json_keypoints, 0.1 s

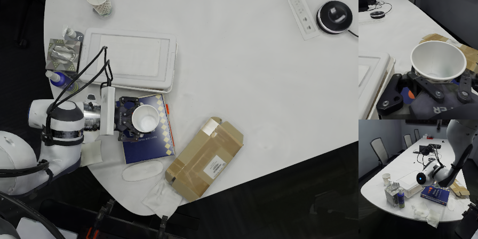R 531 30 154, 23 -84 -50, -96 -27 0, 79. Camera 464 -94 1011, 11 3 -99, 26 -96 0
{"arm": {"points": [503.5, 130.1, 213.2, 579.0, 43.2, 153.4, 484.0, 16.4, 153.7]}}

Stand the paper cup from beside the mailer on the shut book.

{"arm": {"points": [487.2, 142.1, 200.0, 564.8, 57.8, 139.0, 470.2, 28.5, 139.5]}}
